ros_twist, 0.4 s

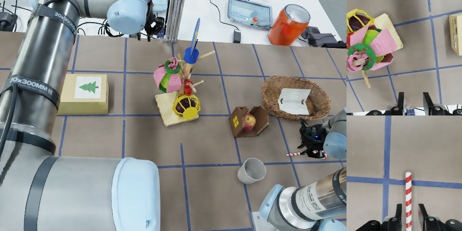R 353 -516 51, 0 0 -100, 100 7 0, 25. L 618 167 391, 24 -14 -96, 18 98 -10, 27. Camera 1 199 954, 49 -16 -86, -8 -99 14

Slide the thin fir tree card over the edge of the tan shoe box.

right_twist: {linear: {x: 0.000, y: 0.000, z: 0.000}, angular: {x: 0.00, y: 0.00, z: 0.00}}
right_gripper: {position: 0.026}
left_twist: {linear: {x: 0.018, y: 0.189, z: -0.274}, angular: {x: -0.09, y: 0.32, z: 0.18}}
left_gripper: {position: 0.027}
